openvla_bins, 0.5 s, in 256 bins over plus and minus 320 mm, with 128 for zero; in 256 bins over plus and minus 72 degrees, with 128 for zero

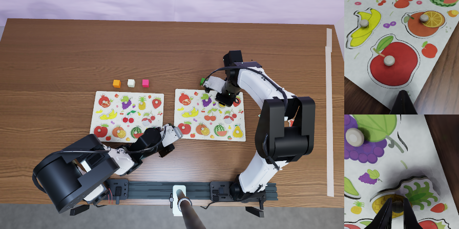R 210 -63 822, -2 27 96, 48 -84 24, 11. L 13 85 785, 70 -22 68, 50 83 -24, 0. Camera 795, 1 -29 -96

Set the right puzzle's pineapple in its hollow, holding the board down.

128 130 131 126 128 128 12 128 128 128 129 127 128 0
